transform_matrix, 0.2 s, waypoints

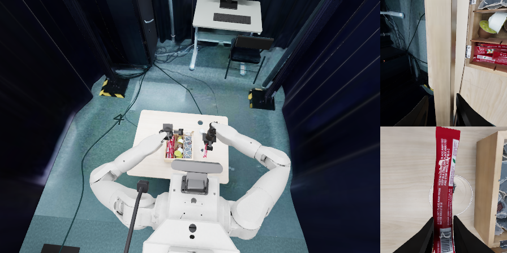R 504 -93 143, -18 13 -98, 1 99 13, 22. L 547 190 269, 60 3 -80, -80 -3 -60, 33. Camera -16 20 1446, 45 2 -89, 7 -100 2
right matrix: -0.984 0.009 -0.180 0.504 -0.015 0.992 0.128 -0.093 0.180 0.128 -0.975 0.143; gripper: 0.022
left matrix: 0.039 -0.803 0.595 0.547 -0.999 -0.027 0.028 0.190 -0.007 -0.596 -0.803 0.269; gripper: 0.033

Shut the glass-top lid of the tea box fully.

right matrix: -0.984 0.008 -0.180 0.505 -0.015 0.992 0.127 -0.093 0.179 0.128 -0.975 0.143; gripper: 0.018
left matrix: 0.032 -0.802 0.597 0.551 -0.999 -0.024 0.021 0.190 -0.002 -0.597 -0.802 0.273; gripper: 0.032
